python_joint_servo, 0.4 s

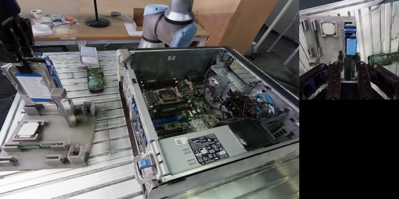R joints 22 -81 102 -111 -90 -146, 439 321 186, 0 -1 -100, -19 -98 1, 25. Camera 267 689 418, -28 -63 -72, -95 28 12
arm.servo_j([0.384, -1.417, 1.789, -1.944, -1.575, -2.555])
arm.gripper.move(0.025)

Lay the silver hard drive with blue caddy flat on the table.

arm.servo_j([0.384, -1.436, 1.757, -1.899, -1.574, -2.554])
arm.gripper.move(0.000)
